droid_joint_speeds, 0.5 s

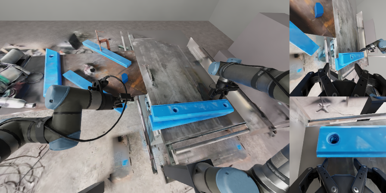R joints -108 -119 -94 -80 83 166, 446 -694 51, -43 2 -90, 4 100 0, 88. L joints -98 -90 -130 -26 48 -18, 428 2 212, 23 -71 -66, -7 -69 72, 88. Camera 151 8 705, 52 -18 -84, -19 -98 9

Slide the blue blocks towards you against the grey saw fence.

[-0.01, 0.04, -0.06, 0.03, 0.00, 0.01, 0.00, -0.05, -0.09, 0.01, 0.13, -0.03, -0.07, 0.00]
